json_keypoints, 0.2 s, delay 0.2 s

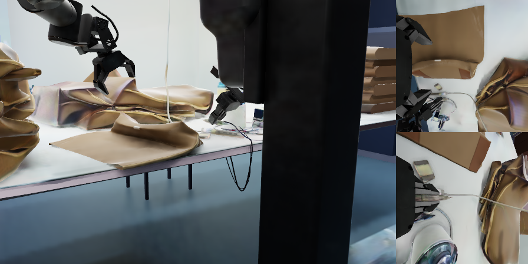R 294 -123 53, 64 17 -75, 26 -96 0, 18. L 331 228 181, 8 -42 -90, 16 -89 43, 106. Camera -819 735 284, 80 -56 -19, -58 -82 0
{"right": {"points": [218.2, -144.0, 143.1, 289.5, -105.2, 52.8, 299.4, -141.8, 52.9]}, "left": {"points": [321.7, 278.8, 289.4, 340.8, 172.2, 207.9, 320.6, 284.1, 154.0]}}

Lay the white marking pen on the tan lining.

{"right": {"points": [204.7, -111.3, 185.1, 270.6, -64.4, 95.9, 280.0, -82.0, 95.8]}, "left": {"points": [321.9, 278.7, 289.3, 340.8, 171.7, 208.0, 320.5, 284.3, 153.8]}}
